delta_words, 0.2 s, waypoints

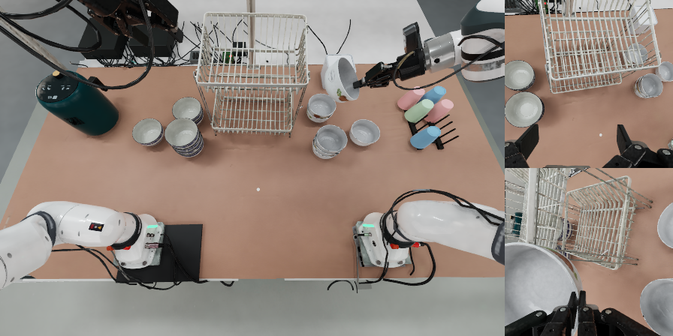R 355 535 509, -77 63 9, 63 75 19, 7. L -190 289 398, 31 90 31, 94 -25 -24, 89. Camera 936, -1 93 36, 100 2 0

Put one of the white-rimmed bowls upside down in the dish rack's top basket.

R left 24 up 24 near 33 tipaway 1 tipleft 6 close 7 L right 27 up 18 near 27 tipaway 2 tipright 3
